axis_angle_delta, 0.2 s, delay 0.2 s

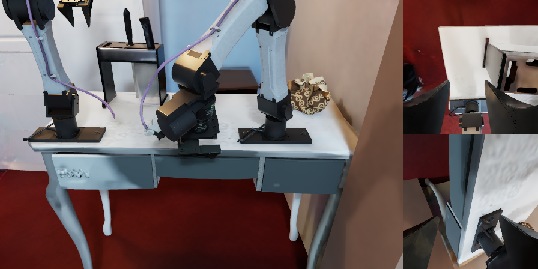R -111 -112 57, 50 10 -86, 85 11 51, 87. L 268 310 282, 48 -3 -88, -5 -100 0, 50. Camera -810 -101 489, 86 1 -51, 1 -100 0

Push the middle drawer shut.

right position: -0.9 0.3 0.8; rotation: 0.48 0.86 -0.18 3.0; gripper: 8.7
left position: 0.0 0.0 0.0; gripper: 5.1
